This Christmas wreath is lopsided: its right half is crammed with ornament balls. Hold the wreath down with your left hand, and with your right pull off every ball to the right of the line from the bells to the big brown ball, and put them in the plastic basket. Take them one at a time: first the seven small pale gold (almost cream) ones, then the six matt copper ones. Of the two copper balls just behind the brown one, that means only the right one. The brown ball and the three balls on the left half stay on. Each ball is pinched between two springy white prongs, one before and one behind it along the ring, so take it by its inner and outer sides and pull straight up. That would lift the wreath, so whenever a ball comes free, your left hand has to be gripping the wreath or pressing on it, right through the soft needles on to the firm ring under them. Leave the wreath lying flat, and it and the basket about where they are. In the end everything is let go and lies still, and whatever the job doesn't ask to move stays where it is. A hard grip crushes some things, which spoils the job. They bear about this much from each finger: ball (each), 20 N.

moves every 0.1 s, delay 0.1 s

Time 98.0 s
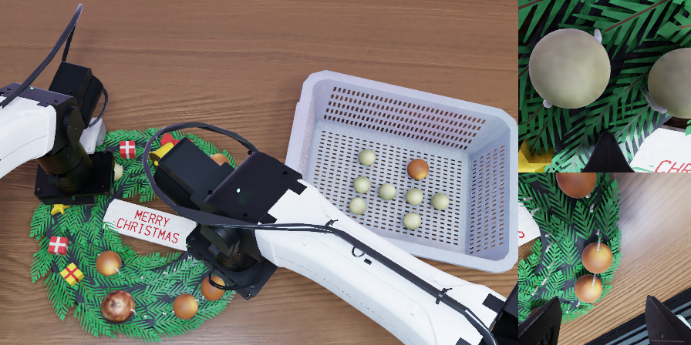C566 R505679291500600500574500433050 L460704326510599496599490504000

R461535482499514499500 L497513498
R476528490500509499500 L497513498
R486523493500506498500 L497513498
R495515497501504497500 L497513498
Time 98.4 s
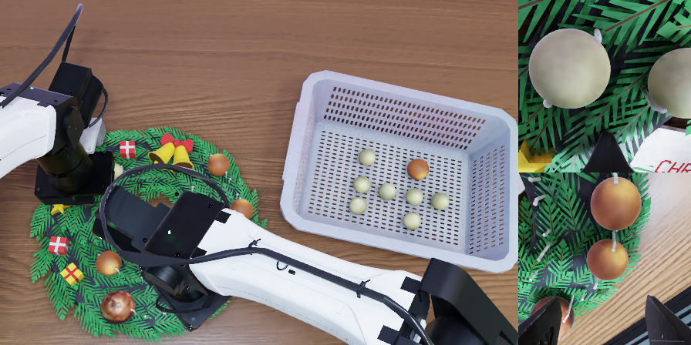C566 R495687286497600499567501425050 L460704326510599496599490504000

R500510497501502496500 L497513498
R503507497500500495500 L498513498
R506507497500499494500 L497513498
R507507497500499494500 L497513498
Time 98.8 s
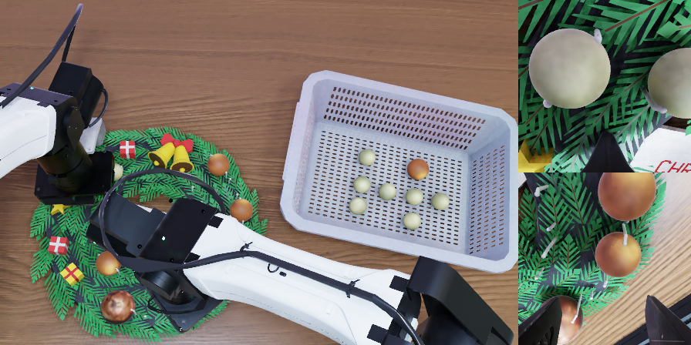C566 R493688286495600500564503423050 L460704326510599496599490504000

R507507497500498494500 L497513498
R507506497500499494500 L498513498
R507504498500499495500 L498513498
R506501500500499496500 L497513498
